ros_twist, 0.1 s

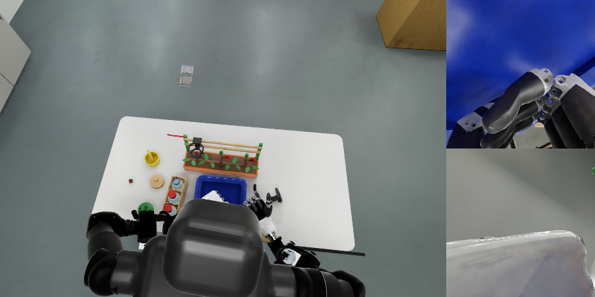R 312 -168 209, 65 -10 75, 64 60 -48, 66, tips -37 117 193, -32 202 194, -41 131 146, -61 134 136, -82 139 129. L 271 -28 24, -15 -57 -81, 68 -65 33, 14, tips 52 116 185, 56 167 196, 56 125 144, 76 130 135, 97 134 126. Camera -5 -34 1180, 44 2 -90, 8 -100 2

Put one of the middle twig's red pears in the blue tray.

right_twist: {linear: {x: 0.052, y: -0.009, z: 0.020}, angular: {x: -0.59, y: 0.12, z: 0.10}}
right_gripper: {position: 0.034}
right_thumb: {thumb_x: 0.000, thumb_y: 0.062, thumb_z: -0.015}
right_index: {index_x: -0.018, index_y: -0.091, index_z: 0.012}
right_middle: {middle_x: 0.000, middle_y: 0.000, middle_z: 0.000}
right_ring: {ring_x: 0.000, ring_y: 0.000, ring_z: 0.000}
right_little: {little_x: 0.000, little_y: 0.000, little_z: 0.000}
left_twist: {linear: {x: 0.001, y: 0.004, z: 0.001}, angular: {x: 0.02, y: 0.01, z: 0.00}}
left_gripper: {position: 0.039}
left_thumb: {thumb_x: -0.002, thumb_y: -0.049, thumb_z: 0.004}
left_index: {index_x: -0.002, index_y: 0.086, index_z: 0.008}
left_middle: {middle_x: 0.000, middle_y: 0.000, middle_z: 0.000}
left_ring: {ring_x: 0.000, ring_y: 0.000, ring_z: 0.000}
left_little: {little_x: 0.000, little_y: 0.000, little_z: 0.000}
